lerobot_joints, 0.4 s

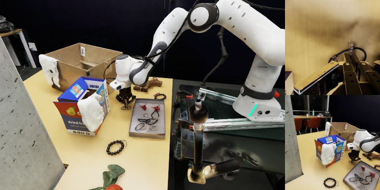R joints -19 63 18 -85 -28 143 -82, 680 -38 14, -1 -1 -100, -100 -8 1, 8. Camera 404 752 683, 17 -80 -57, -98 -21 0
{"j1.pos": -19.1, "j2.pos": 62.6, "j3.pos": 17.9, "j4.pos": -85.3, "j5.pos": -28.1, "j6.pos": 143.2, "j7.pos": -82.2, "grip.pos": 9}

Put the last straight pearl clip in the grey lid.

{"j1.pos": -19.4, "j2.pos": 62.4, "j3.pos": 18.4, "j4.pos": -85.4, "j5.pos": -28.1, "j6.pos": 142.7, "j7.pos": -82.4, "grip.pos": 0}
